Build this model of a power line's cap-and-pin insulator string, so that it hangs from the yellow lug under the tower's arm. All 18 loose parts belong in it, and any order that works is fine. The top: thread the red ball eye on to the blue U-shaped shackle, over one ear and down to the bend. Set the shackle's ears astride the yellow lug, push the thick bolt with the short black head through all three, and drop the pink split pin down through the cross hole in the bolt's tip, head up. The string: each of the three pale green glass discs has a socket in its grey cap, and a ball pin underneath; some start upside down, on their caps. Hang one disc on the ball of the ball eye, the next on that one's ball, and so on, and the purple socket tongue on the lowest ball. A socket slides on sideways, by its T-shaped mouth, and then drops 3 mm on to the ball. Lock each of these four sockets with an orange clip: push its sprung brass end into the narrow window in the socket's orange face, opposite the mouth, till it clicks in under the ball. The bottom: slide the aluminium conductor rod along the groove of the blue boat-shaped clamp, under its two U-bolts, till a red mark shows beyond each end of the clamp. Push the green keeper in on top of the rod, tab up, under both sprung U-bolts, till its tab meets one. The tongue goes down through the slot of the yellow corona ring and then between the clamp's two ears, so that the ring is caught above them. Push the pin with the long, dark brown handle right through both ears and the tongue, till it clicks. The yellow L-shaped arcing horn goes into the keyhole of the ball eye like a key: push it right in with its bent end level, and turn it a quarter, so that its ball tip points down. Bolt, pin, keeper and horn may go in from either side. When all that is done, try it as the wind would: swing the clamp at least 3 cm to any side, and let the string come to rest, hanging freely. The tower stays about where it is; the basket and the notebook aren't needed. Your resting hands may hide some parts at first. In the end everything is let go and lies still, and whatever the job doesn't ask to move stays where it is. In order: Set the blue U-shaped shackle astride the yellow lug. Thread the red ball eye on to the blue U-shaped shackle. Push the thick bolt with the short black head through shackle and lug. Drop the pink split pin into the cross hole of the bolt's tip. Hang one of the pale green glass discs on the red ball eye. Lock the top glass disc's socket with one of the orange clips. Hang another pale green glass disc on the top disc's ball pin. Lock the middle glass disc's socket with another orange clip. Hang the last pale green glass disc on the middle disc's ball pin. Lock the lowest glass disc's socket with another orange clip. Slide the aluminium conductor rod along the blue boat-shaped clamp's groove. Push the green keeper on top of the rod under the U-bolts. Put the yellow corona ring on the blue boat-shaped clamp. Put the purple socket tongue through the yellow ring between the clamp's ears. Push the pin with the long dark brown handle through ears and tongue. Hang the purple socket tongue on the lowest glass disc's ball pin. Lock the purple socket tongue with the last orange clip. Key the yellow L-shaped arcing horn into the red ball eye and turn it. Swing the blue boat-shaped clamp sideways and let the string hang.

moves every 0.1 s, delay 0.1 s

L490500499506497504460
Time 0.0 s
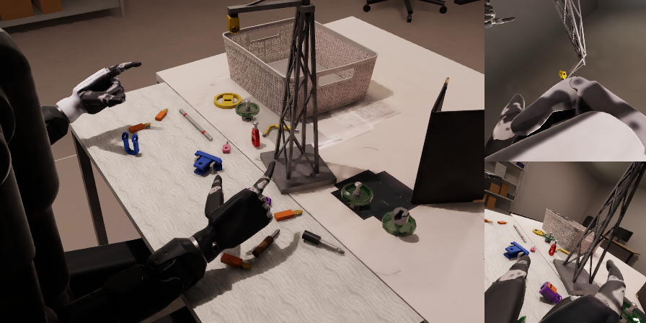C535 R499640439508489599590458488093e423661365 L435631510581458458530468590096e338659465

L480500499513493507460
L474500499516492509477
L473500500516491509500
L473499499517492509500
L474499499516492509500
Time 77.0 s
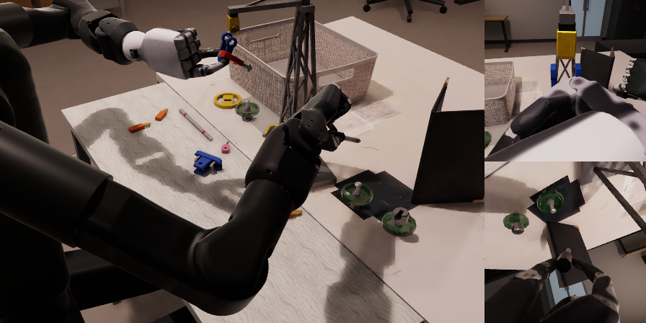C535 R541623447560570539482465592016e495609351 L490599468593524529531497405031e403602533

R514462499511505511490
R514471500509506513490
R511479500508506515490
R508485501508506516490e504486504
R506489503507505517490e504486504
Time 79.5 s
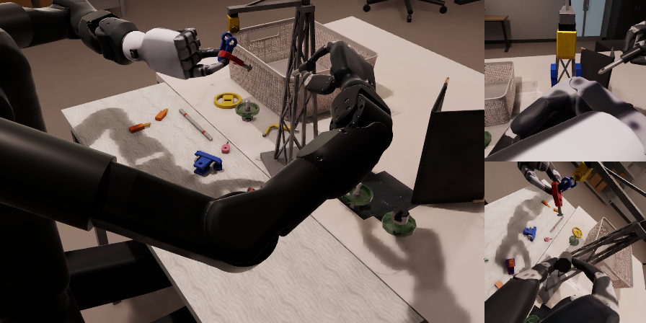C535 R526594450445543571545443569016e497607361 L490599468593524529531497405031e403602533

R482492500518503505490
R481493498518506503490
R477494494517506504490e475544497
R474496493517505506490e471547501
R471498491518503509490
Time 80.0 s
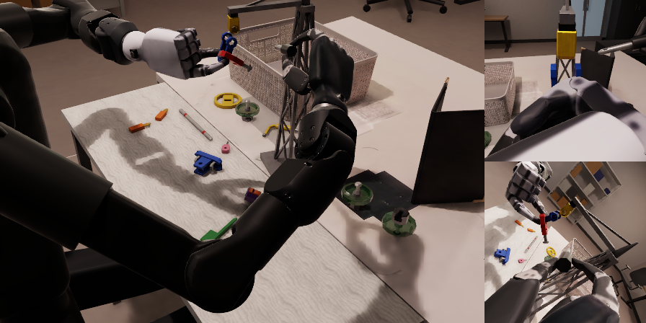C535 R517586448449515585553427544016e490623360 L490599468593524529531497405031e403602533

R472501491515502510490
R481503493509501508490
R484502493508501507490e476526507
R486500493509501507490e476526510
R485501495508501507490
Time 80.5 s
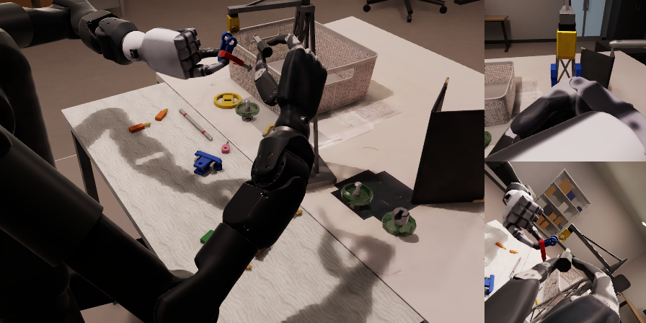C535 R507583444453489587564427525016e478638361 L490599468593524529531497405031e403602533

R488502498506501507490
R492501501504500503490
R494501505
R496500507
R496499507e495505513
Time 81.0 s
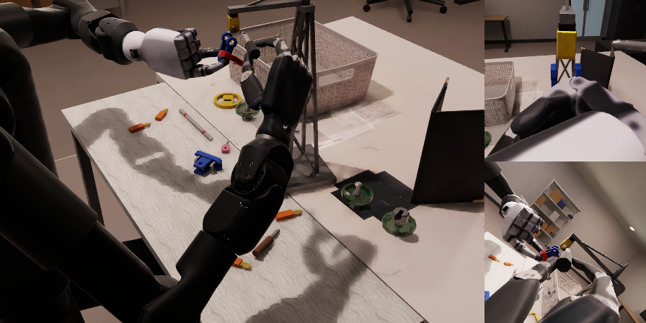C535 R504584445454482587568430521016e472643364 L490599468593524529531497405031e403602533

R497499507e495505513
R497498505
R498498502
hold
hold
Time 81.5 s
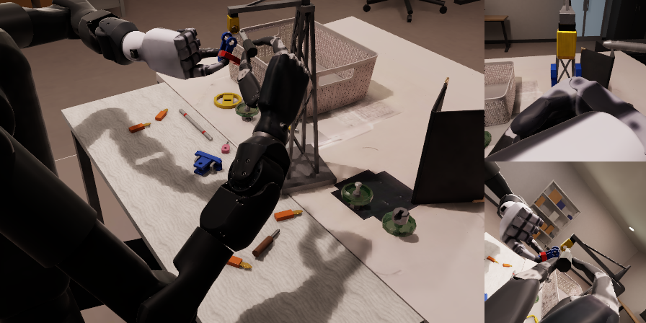C535 R503584447454481587568429521016e471645367 L490599468593524529531497405031e403602533

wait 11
L500498501500503500490
L500496501500505499490
L502494503500503499490
L502494503
L502493501
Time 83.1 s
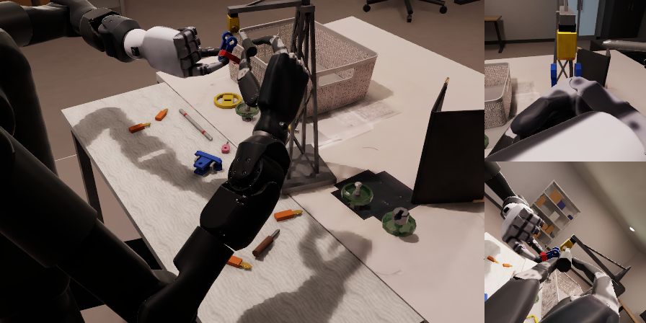C535 R503584447454481587568429521016e471645367 L490598469594524525527498404031e402601533

L502492500
L502493500
L502492500
L502493500
L502493500
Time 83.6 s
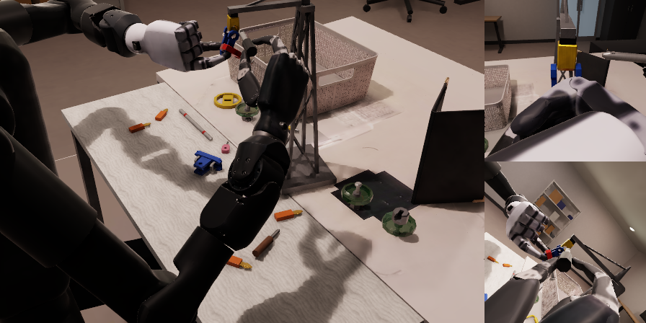C535 R503584447454481587568429521016e471645367 L491595469594524525526497404031e403599533

L502493501
L502493500
L501495500
L501497500
hold
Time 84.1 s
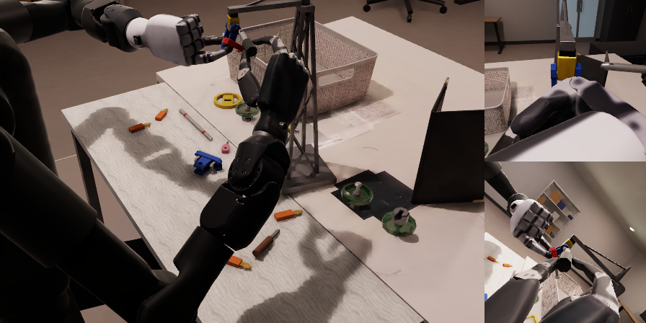C535 R503584447454481587568429521016e471645367 L492593469594523525526497404031e404597533

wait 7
L499500499
L498499499
hold
hold
hold
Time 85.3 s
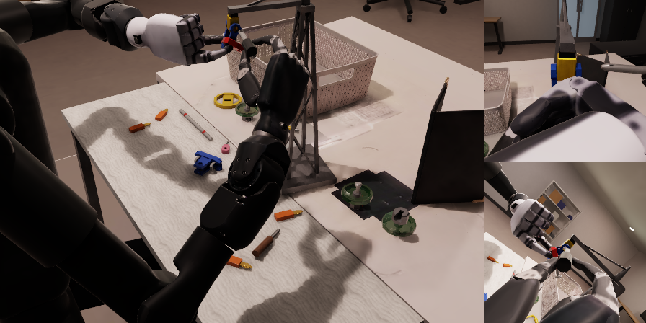C535 R503584447454481587568429521016e471644367 L492593469594523525526497404031e404597533

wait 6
R498500503
R497500506499499500490
R497499507
R497499507499499500490
R497501507
R498501506499499500490
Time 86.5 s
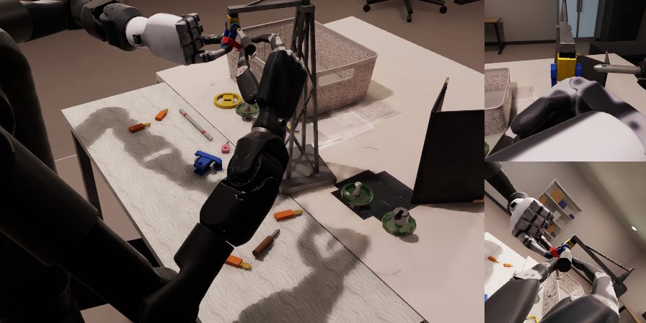C535 R502584449453483587567430523016e472644368 L491593469594523525526497404031e403597534

R498501506
R499500507499500501490e497502510
R499501506e497503510
R498499506
R497499507
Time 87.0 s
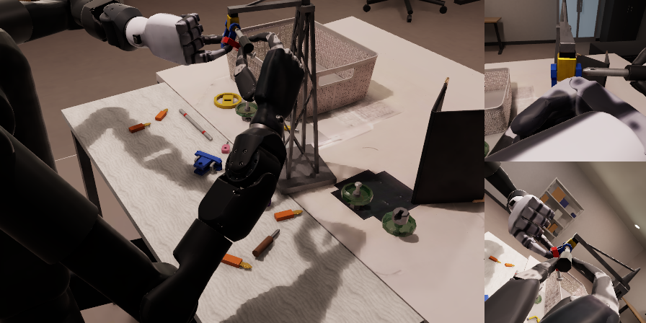C535 R501585452453484587568430524016e471645371 L491593469594523525526497404031e403597534

R498500506
R498500506
R498500507
R499499506
R498498507
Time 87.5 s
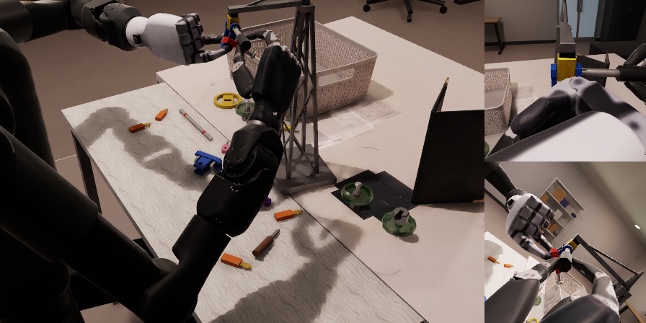C535 R500585454453484587568430524016e471645373 L491593469594523525526497404031e403597534

R498499508
R498499506
R497498507
R497498508 L500500498
R497498507
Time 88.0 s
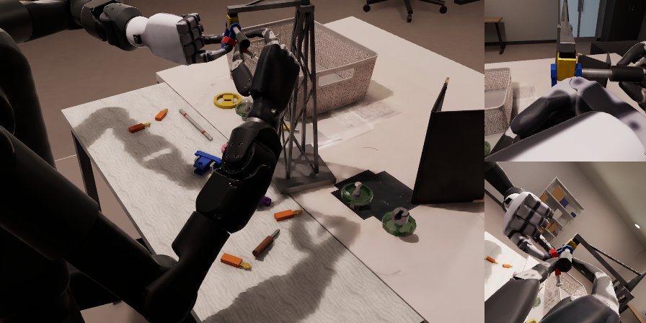C535 R500585457453484587568431524016e470645375 L492593470594523526527498404031e403597534

R498498507e497501511
R497498508e497501512
R497498507
R497499506
R497498507
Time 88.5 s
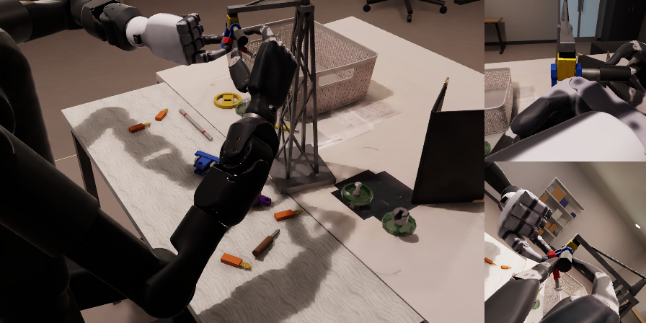C535 R499585460453484587568431524016e470645378 L492593470594523526527498404031e403597534

R497498506
R497498508
R500500500
R500500500500500500490
hold
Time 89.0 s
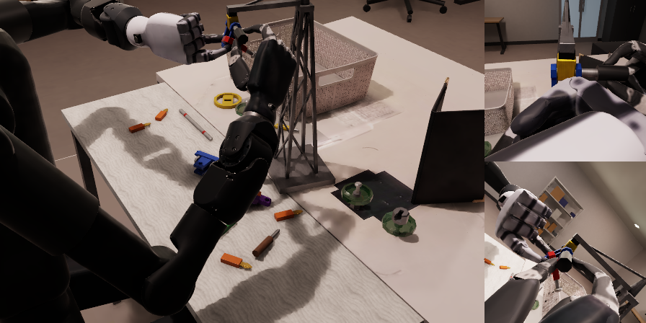C535 R499585460454484587568431524016e469645379 L492593470594523526528498404031e403597534

L500500498
R499500504 L500501499501501500490
R498500506 L500501501501502500490
R497500506
R496500508
R496500510
R500500500 L500500500
R500500500500500500490 L500500500
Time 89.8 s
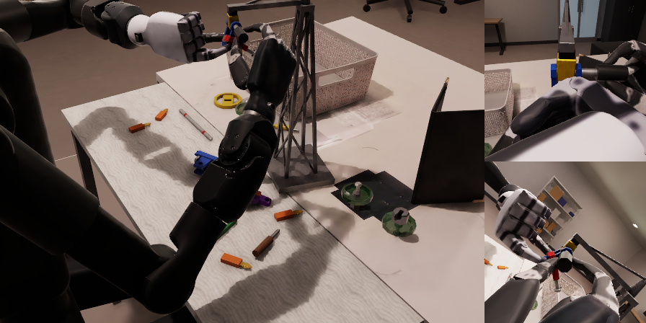C535 R499585461454484588568430523016e469645380 L492592471594523526527498404031e402597534

hold
hold
hold
R499501504
R498502505501502501490 L499500500
R497501508
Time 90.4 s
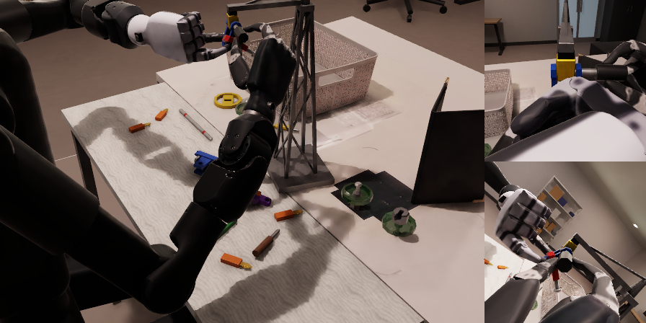C535 R499585462455484588568430521016e469645380 L492592471594523525526498404031e402597534

R500500500500500500490 L500500500
R500500500500500500490
hold
hold
hold
